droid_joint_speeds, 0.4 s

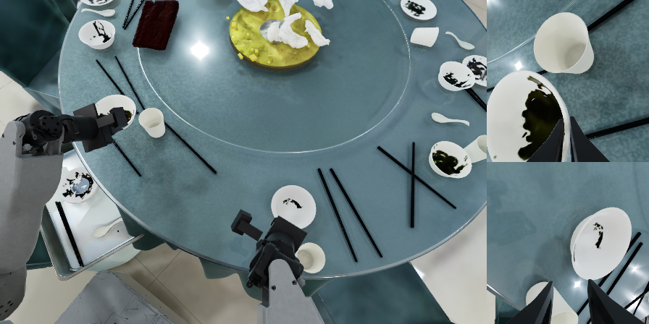R joints -48 -64 59 115 18 -44 61, 576 -256 98, 47 4 -88, 88 4 47, 32. L joints 6 0 4 -120 -86 42 88, 562 248 88, 61 -1 -79, -55 -73 -41, 7. Camera 421 -213 737, 36 19 -91, 57 -82 5

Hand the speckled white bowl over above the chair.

[0.00, 0.00, 0.00, 0.00, 0.00, 0.00, 0.00, 0.63, 0.02, -0.03, 0.01, -0.01, -0.03, -0.03, 0.02, 1.00]
